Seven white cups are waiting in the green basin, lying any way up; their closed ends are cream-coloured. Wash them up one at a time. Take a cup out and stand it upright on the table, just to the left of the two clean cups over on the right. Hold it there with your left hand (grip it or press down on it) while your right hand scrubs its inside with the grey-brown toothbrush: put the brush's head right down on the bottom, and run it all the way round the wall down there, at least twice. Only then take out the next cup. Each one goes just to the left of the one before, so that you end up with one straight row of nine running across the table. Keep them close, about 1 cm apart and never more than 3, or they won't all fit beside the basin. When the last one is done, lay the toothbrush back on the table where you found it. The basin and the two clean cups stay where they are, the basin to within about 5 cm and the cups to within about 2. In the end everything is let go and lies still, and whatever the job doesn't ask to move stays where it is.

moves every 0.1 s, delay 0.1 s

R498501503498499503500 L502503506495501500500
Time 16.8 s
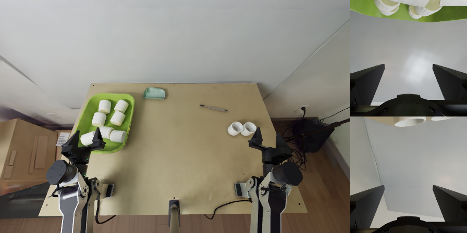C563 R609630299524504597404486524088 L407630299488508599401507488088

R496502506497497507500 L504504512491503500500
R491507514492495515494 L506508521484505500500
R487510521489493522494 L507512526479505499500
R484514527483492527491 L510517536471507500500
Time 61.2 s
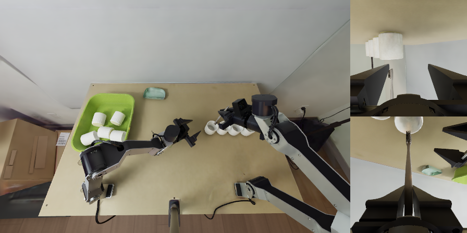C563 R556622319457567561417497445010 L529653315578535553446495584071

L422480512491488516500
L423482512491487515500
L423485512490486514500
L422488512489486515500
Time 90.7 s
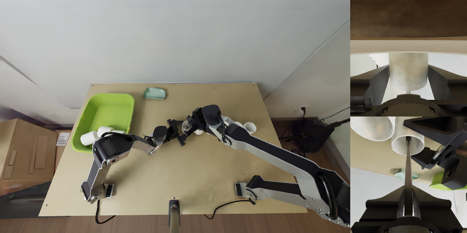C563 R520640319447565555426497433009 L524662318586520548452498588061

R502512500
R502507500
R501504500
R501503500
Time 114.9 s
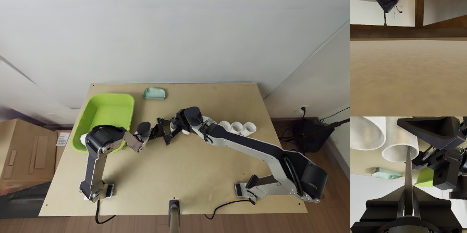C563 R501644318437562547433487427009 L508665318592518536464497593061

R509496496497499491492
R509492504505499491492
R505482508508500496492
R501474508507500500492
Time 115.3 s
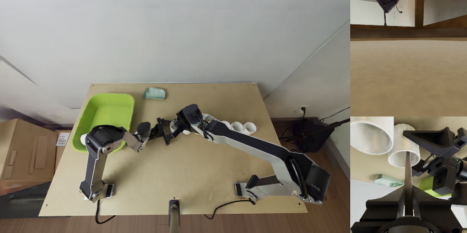C563 R504644317444570544433493426009 L508665318592518536464497593061

R498460507506500502492
R499452506505500502492
R499452504504500502492
R500457503503500502492
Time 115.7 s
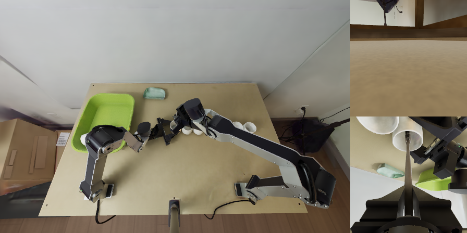C563 R504633319444568547433496426009 L508665318592518536464497593061

R500470502 L500498500500500500514
R500479502 L500497500500500500512
R501488501 L500497500500500499510
R501492501 L503484504505500496500
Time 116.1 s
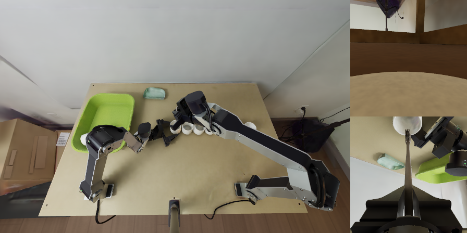C563 R503624319443566548433496426009 L507669317591523535464500593071

R501495501 L504481506506500496500
R501495501 L504482506505500496500
R501495501 L504481506505500495500
R501495501 L503486504505500497500
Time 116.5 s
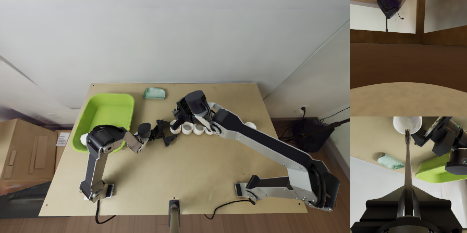C563 R503623319443566548433496426009 L507669316591523535464500593071

R501496501 L502491502503500498500
R501498500 L502494502
L501496502
L500498501
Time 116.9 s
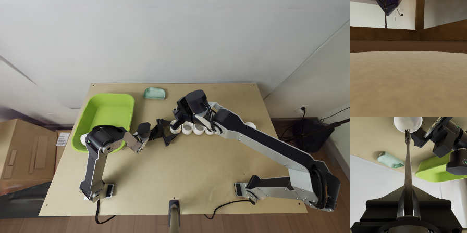C563 R503622319442566548433497425009 L507666317591520535464498593071

hold
hold
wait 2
L495495498
L490490496500499500500
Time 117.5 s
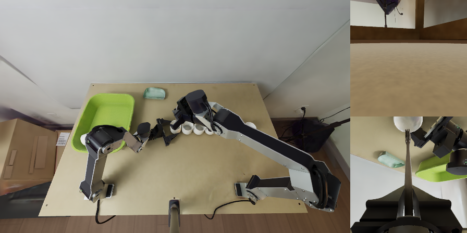C563 R503622319442566549433497426009 L507665317592519535464498593071

L477478492500496501500
L466471489499494503500
L456465490500491509500
L452462493502488514500
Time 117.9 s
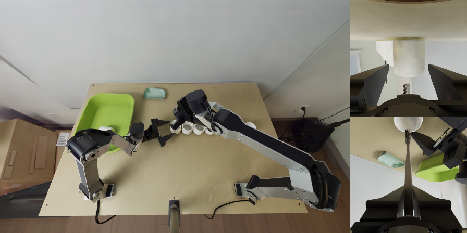C563 R503622319442566549433497426009 L498659314589524540460498592071

L454461494502488515500
L454461495502489516500
L452465495502490519500
L451468496502490520500
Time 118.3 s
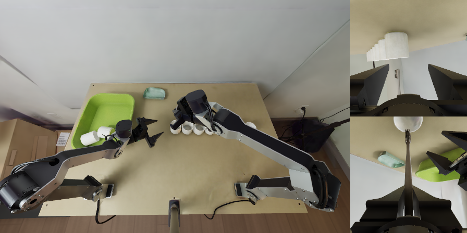C563 R503622319442566549433497426009 L482651312574544550449489585071

L449472496500491521500
L447475497499491523500
L441481497496492527500
L436485496493493530500
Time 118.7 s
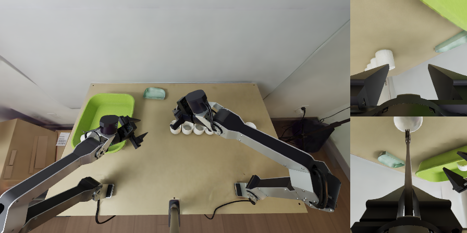C563 R503622319442566549433497426009 L461645310549568555447474581071

L432489495488494532505
L431492494485495532505
L430496495481497530506
L430501494477498529500
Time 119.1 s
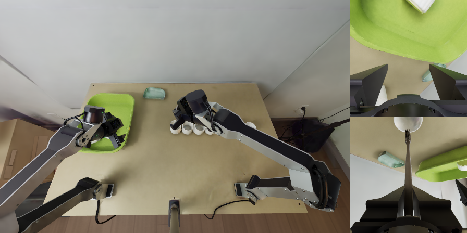C563 R503622319442566549433497426009 L435641307511589544457464583076

L431505494473498527500
L433508494471499523500
L441513495472500517500
L449517495474500513500
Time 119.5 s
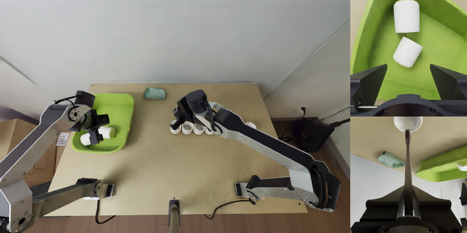C563 R503622319442566549433497426009 L409642305477597513467480592079

L463524495481499508500
L473530496486498504500
L482526497491498502500
L488521496493499501500
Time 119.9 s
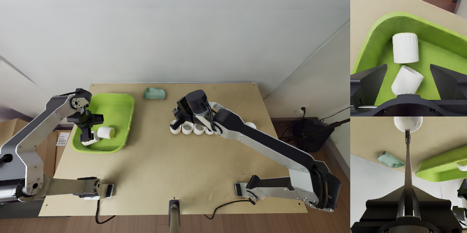C563 R503622319442566549433497426009 L396649304467594493467496594079

L494512497496500501500
L497506497
L499502498
L499502498
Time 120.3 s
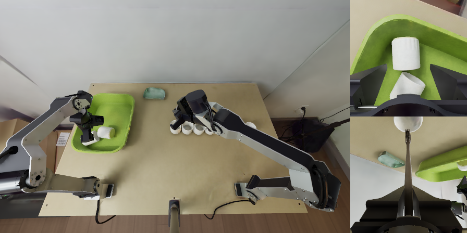C563 R503622319442566549433497426009 L394652304467594489467499594079

L499502498
L499502498
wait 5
L499508500
L499516500
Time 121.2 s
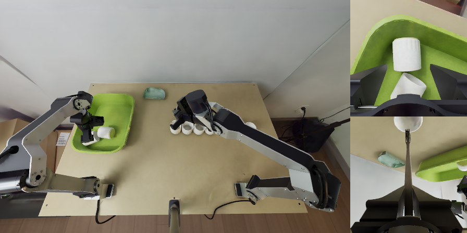C563 R503622319442566549433497426009 L393653303466593488467500594079

L495528497499498499500
L492535495499497499500
L493531494498496499500
L496523494498497500500
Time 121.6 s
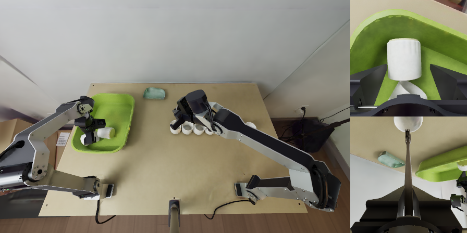C563 R503622319442566549433497426009 L391663303467593488465499593079

L498512497499498500460
L499505498500499500460
L500500500500500500460
L500500500500500500460
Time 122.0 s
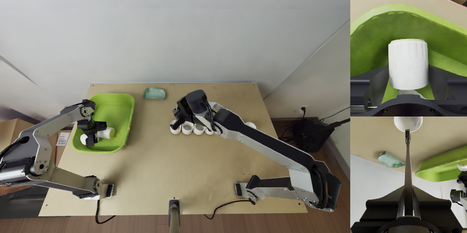C563 R503622319442566549433497426009 L390667302467593486463501593061

L500500500500499500460
L500500500501499500460
L500494500
L500487500
L502471500500500500490
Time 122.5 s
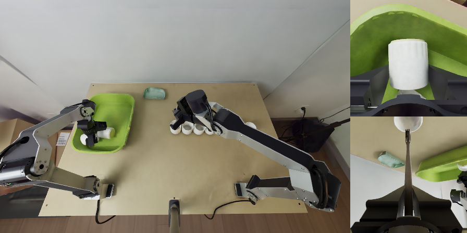C563 R503622319442566549433497426009 L390667301467593485463502593062

L504456503501501500490
L507451507503503500490
L510453507504505500490
L509466505503504500490
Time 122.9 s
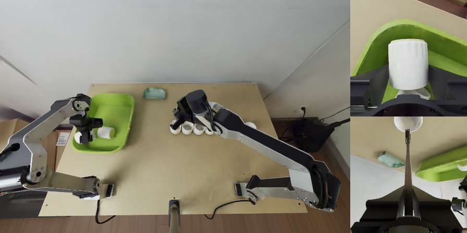C563 R503622319442566549433497426009 L392654301467593484465504593062

L507476504502503500490
L504488503
L503494502
L502496501
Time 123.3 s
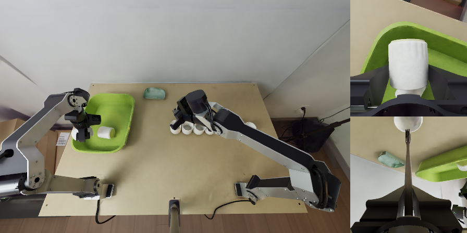C563 R503622319442566549433497426009 L393647302467593486467503594062

L502497501
L501497501
L501497501
L501497501
L501498501
hold
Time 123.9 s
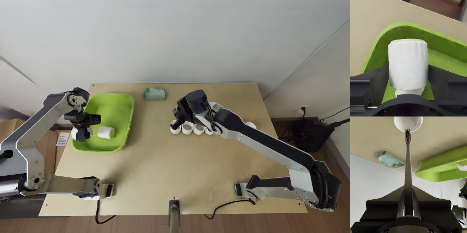C563 R503622319442566549433497426009 L394646302466593487468502595062

hold
hold
L503494500502499499490
L506489501504499499490
L513484503507499498490
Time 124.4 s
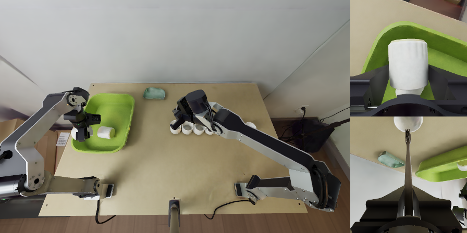C563 R503622319442566549433497426009 L394645302467594487468501595062

L518483504510499497490
L532486506516498493490
L544489508521497489490
L558492509526498483490
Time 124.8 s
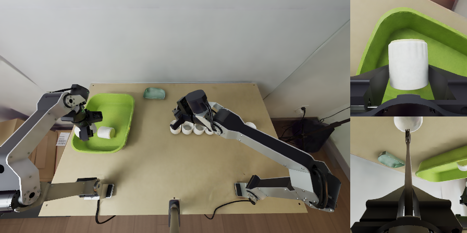C563 R503622319442566549433497426009 L404640304474597502464488593062

L565494509527499479490
L568495508526500475490
L569496508524501473490
L569497508520502471490
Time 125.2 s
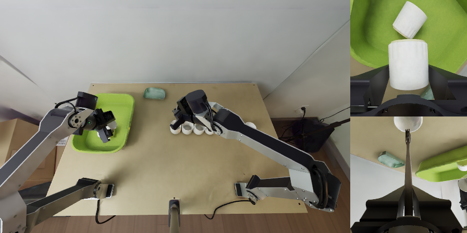C563 R503622319442566549433497426009 L429637309503594535454470584062

L570499507517504469490
L568502507513505469490
L567504506510506469490
L563508506506508471490
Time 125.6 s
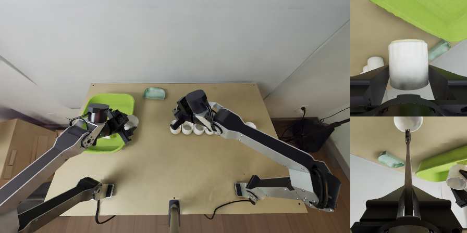C563 R503622319442566549433497426009 L456636312542573554445474579062

L559512506504509473490
L553519507501509476490
L549525505499509479490
L537534505498507485490
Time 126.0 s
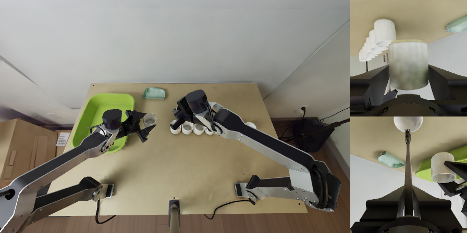C563 R503622319442566549433497426009 L478637315571547552447488584062

L528541504498506490490
L517548503497504495490
L510553501496503498490
L505547500496501499490
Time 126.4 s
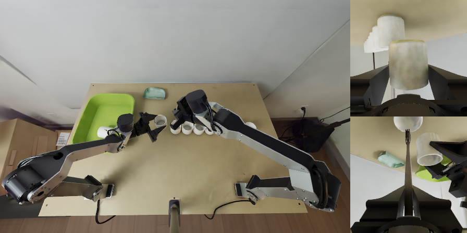C563 R503622319442566549433497426009 L489648318581535547451494587062

L503540499496501500490
L502529499
L502521499
R492500500 L501511499
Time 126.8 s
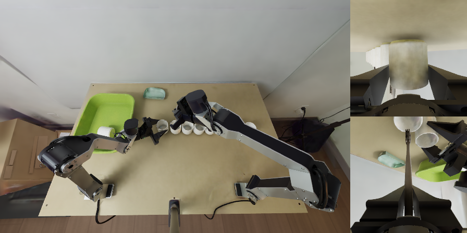C563 R503622319442566549433497426009 L489661318581537545452498588062

R485501500500498500492 L501505499
R467505499499495500492 L500503499
R454510499499493499492
R458520498499494499492
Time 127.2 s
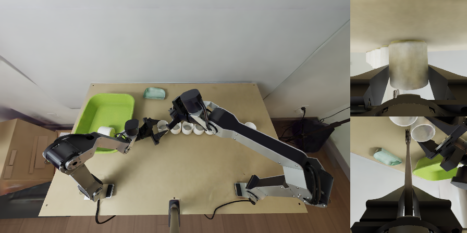C563 R496621319441565547436497423009 L490662318581536545452497588062

R470529499499496499492
R486540500
R495548501
R501549499498500498492
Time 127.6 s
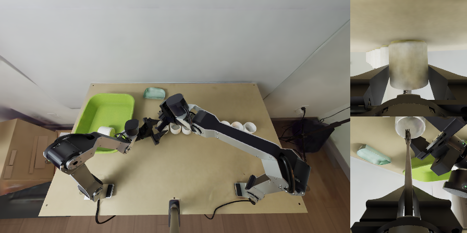C563 R486629319437564545440497420009 L490662318582536545452497588062

R502543498498500498492
R501529499
R500520499
R500512499
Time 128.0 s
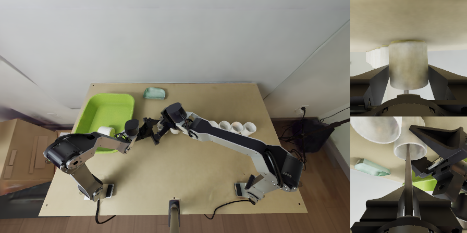C563 R486642319438565544440497420009 L490662318582536545452497588062

R500507499
R500504500
R500503500
R499504499
R499503499
R500503500
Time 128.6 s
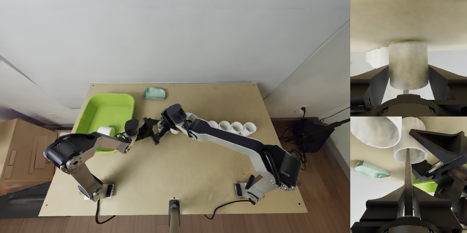C563 R486644319438565544440497420009 L490662318582536545452497588062

R500502500
hold
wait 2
R502499501500500497492
R504497502501500495492
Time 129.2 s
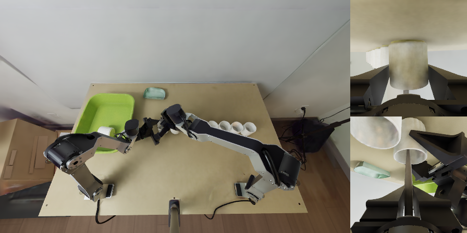C563 R486644319439566544440497420009 L490662318582536545452497588062

R506498507505500493492
R506499512511500494492
R498498510509499502492
R491496508507499509492
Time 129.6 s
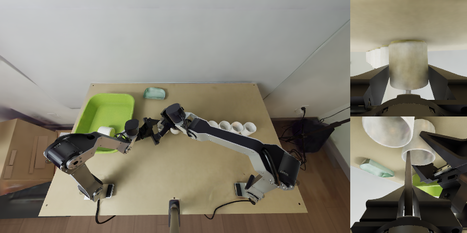C563 R488643321442565549440507420009 L490662318582536545453498588062

R489499502501499511492
R489500499497500511492
R491500494493500508492
R493500490491499506492
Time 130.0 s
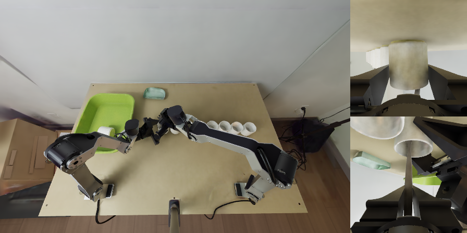C563 R483643322434557549440499420009 L490662318582536545453498588062

R497500488490499502492
R501499487489499499492
R506500487490498494492
R509499489491498491492
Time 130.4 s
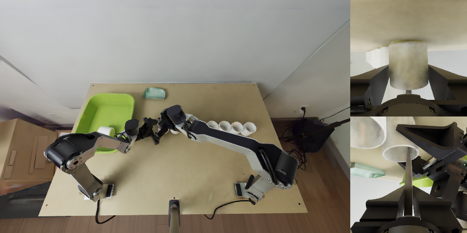C563 R483644318433562541440487421009 L490662318582536545453498588062

R511499494495498489492
R512499497498498489492
R512499502503499489492
R512499506507500490492
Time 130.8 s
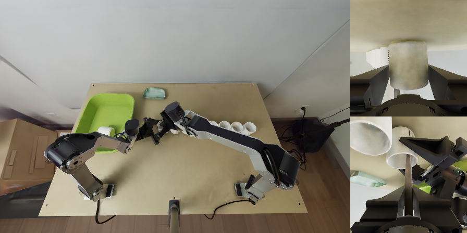C563 R487645316441573536440490421009 L490662318582536545453498588062

R508498511510500493492
R504497512511500497492
R498496512512499502492
R495497512512499505492
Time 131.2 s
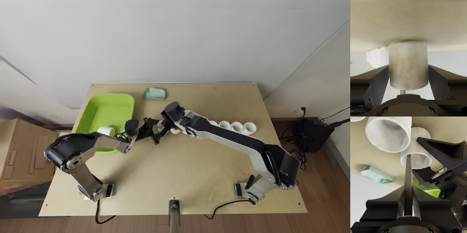C563 R489644320446572545440505420009 L490662318582536545453498588062

R492497509509499508492
R490497506506499510492
R488498502501499511492
R488498499498500511492
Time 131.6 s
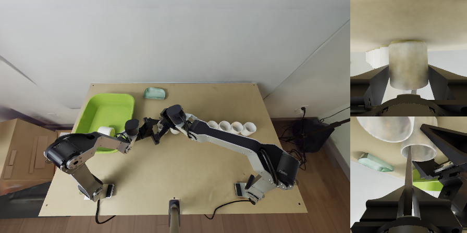C563 R485643322438560550440506420009 L490662318582536545452497588062

R491499494494500509492
R492499490491499507492
R497499488490499503492
R500499487489499499492
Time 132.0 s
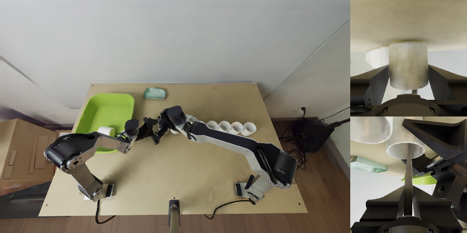C563 R483644320432558546440492421009 L490662318582536545452497588062

R506500487489498494492
R508500488491497491492
R511498494495498490492
R512499497498498489492
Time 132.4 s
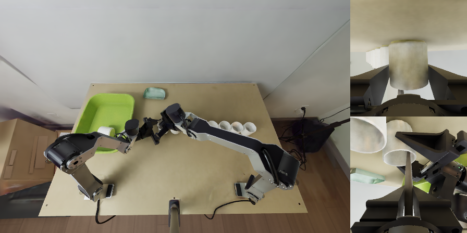C563 R485645316437568537440486421009 L490662318582536545453497588062

R512499503503499489492
R512498507507500489492
R508498511510500493492
R504497512511500497492
